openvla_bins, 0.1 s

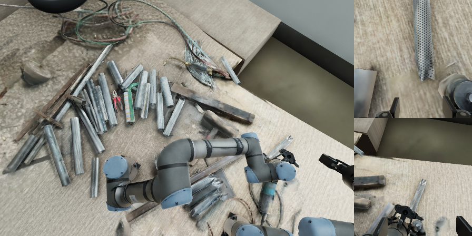R 552 152 702, 22 -16 96, 89 43 -14, 87. L 505 251 1125, 19 10 98, 63 75 -20, 59. Camera 1258, 0 -33 -95

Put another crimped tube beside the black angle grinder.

128 128 128 128 128 128 254 110 139 124 130 125 129 171
